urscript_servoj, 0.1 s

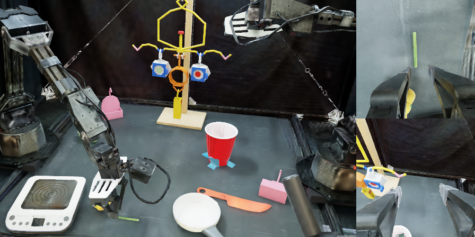R joints 9 -17 12 -63 96 82, 145 -182 384, 89 9 -45, 14 -99 8, 54. L joints -34 18 18 9 43 -39, -219 105 28, -1 -21 -98, -100 4 0, 23. Camera -808 -98 618, 88 9 -47, 12 -99 4
servoj([0.1564, -0.3018, 0.2012, -1.1040, 1.6711, 1.4397]) # right
rq_move(38) # right
servoj([-0.5897, 0.3206, 0.3205, 0.1647, 0.7454, -0.6790]) # left
rq_move(163) # left

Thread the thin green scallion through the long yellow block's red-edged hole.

rq_move(39) # right
servoj([-0.5811, 0.3406, 0.3293, 0.1737, 0.7247, -0.6794]) # left
rq_move(164) # left
